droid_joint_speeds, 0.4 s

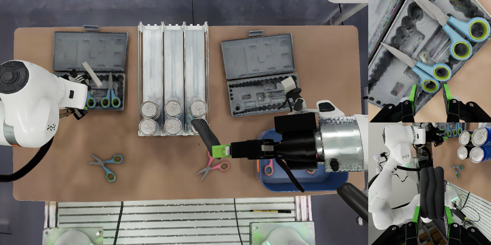R joints 18 -22 -2 -127 63 106 -1, 405 -87 374, -8 87 -49, -9 -49 -86, 43. L joints -34 10 25 -123 -5 130 47, 546 326 41, -2 2 -100, -80 -60 1, 44. Camera 442 1 856, 5 -3 -100, -1 -100 3

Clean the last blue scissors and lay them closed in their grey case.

[0.00, 0.00, 0.00, 0.00, 0.00, 0.00, 0.00, 0.97, -0.05, -0.28, -0.01, -0.12, 0.15, -0.12, -0.36, 0.43]
